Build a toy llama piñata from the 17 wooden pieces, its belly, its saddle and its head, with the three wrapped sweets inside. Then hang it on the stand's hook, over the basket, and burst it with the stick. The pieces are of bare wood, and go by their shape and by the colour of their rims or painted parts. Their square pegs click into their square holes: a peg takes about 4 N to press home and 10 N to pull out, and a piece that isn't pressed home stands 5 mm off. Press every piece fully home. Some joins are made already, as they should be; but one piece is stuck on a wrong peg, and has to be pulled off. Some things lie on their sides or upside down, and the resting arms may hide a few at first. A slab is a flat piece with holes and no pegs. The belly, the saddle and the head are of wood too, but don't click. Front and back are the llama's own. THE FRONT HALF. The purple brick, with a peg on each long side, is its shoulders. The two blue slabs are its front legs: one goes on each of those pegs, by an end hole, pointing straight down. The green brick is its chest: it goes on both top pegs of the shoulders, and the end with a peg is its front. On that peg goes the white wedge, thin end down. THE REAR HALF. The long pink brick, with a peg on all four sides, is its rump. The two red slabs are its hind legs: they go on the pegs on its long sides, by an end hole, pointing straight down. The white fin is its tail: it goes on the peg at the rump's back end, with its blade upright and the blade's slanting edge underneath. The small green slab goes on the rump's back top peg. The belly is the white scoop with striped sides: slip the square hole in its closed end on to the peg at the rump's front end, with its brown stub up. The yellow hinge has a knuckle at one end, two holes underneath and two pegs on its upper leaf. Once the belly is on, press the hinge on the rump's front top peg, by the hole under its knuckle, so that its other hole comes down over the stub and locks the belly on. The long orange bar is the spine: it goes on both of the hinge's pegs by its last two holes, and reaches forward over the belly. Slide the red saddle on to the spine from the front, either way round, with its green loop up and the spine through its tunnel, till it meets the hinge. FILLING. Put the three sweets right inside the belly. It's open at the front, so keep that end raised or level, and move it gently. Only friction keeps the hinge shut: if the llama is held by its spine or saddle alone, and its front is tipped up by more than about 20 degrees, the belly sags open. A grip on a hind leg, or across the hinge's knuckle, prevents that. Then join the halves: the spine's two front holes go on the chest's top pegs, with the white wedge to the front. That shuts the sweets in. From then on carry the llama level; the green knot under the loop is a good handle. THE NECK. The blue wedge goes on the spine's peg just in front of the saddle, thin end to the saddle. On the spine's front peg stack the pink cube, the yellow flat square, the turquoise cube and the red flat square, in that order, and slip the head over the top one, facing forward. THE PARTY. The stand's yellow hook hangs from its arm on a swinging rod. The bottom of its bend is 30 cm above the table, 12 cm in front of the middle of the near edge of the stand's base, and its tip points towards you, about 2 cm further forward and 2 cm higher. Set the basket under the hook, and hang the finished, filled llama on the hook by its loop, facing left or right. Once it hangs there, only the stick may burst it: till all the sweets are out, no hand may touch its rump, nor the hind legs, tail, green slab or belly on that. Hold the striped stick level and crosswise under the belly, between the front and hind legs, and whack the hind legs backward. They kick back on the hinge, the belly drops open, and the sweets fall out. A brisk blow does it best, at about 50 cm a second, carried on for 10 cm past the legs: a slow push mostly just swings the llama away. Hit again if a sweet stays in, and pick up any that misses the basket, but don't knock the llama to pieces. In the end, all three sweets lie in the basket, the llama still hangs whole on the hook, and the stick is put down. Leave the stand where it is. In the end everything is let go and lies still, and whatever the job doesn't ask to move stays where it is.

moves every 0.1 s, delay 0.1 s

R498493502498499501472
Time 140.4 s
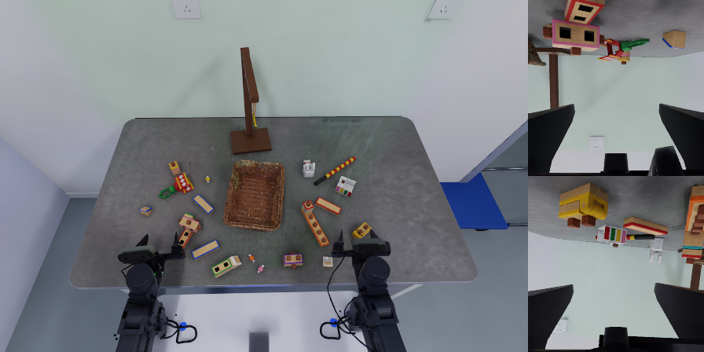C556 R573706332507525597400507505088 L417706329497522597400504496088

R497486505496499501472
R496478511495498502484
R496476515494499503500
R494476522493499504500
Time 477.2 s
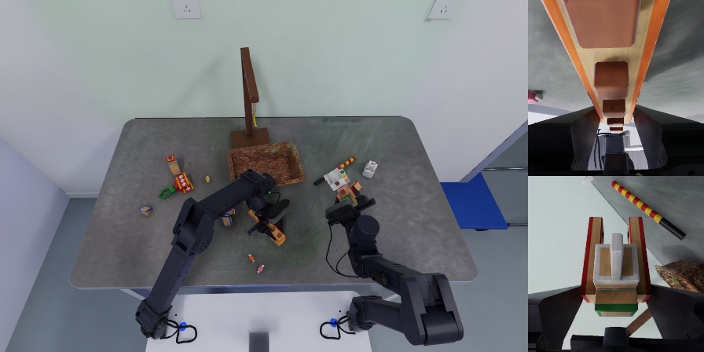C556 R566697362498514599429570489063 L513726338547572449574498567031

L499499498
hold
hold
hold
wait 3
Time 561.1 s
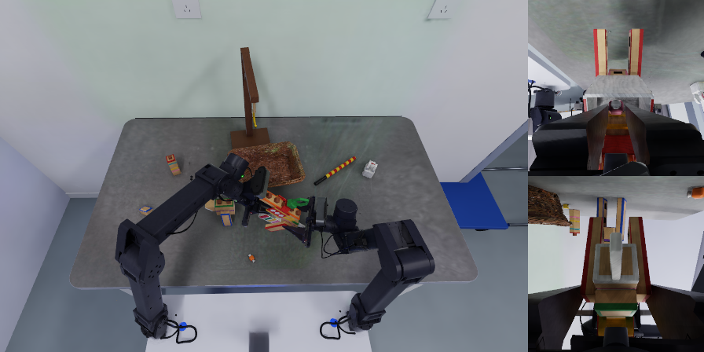C556 R517702343402505520481502402063 L504692346573567489520494598015

R500501498
R500501498
R499501498
R499501498
R500501498 L500501501500500500514
R500501498 L500500501500500500509
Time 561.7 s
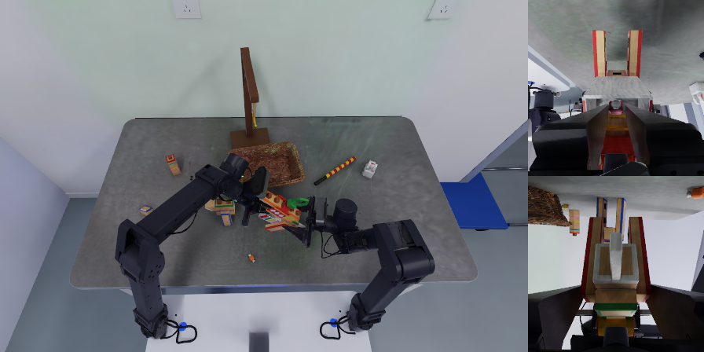C556 R517702343402505519481502402063 L504693346573568489520494598016

R500501498 L500500501500500500506
R500502498
R499502498
R499501498
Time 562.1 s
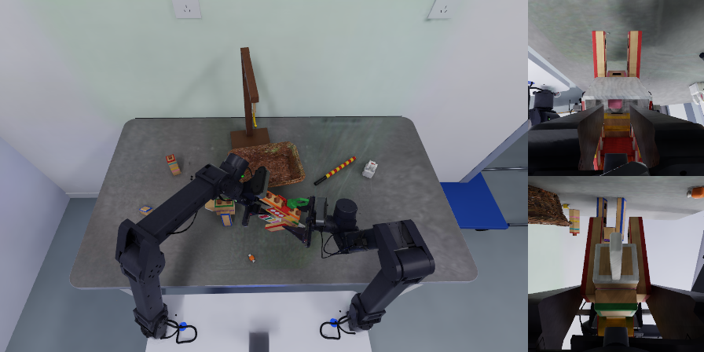C556 R517702343402505520481502402063 L504693347573568490520494598024

R507502503500502500490 L491492501
R515502509500505500490 L481484502
R521501512500507500490 L473479496500502500509
R522501512499508500490 L471477488501503500509
R520501510499507500490 L474480484500504500506
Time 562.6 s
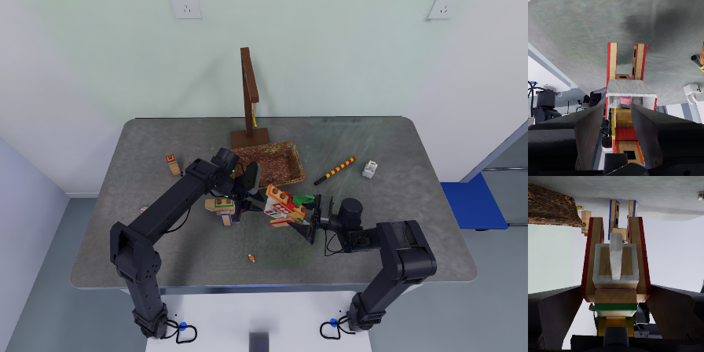C556 R523702347404505527474502404063 L496688347572569490519493598029

R521502509499507500490 L475488478500505501500
R522502510499508500490 L475494471501507503500
R522502509499508500490 L476496469501507503500
R513501505499504501490 L482511474502511505500
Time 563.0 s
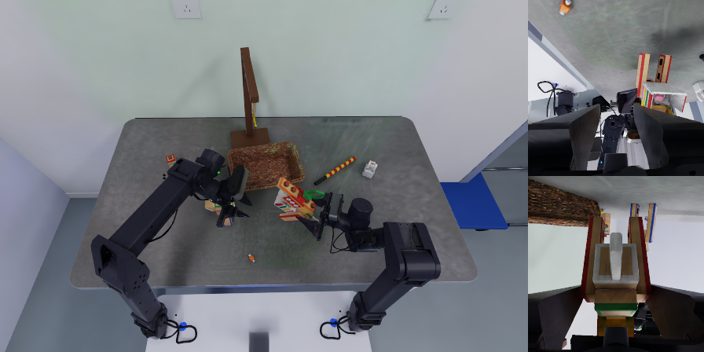C556 R531702351407505536464503407063 L487683340570571487525493597033

R505502501 L487527479503515508500
L493523487502512506500
L497524491502512506500
R500501499 L500531492502515506500
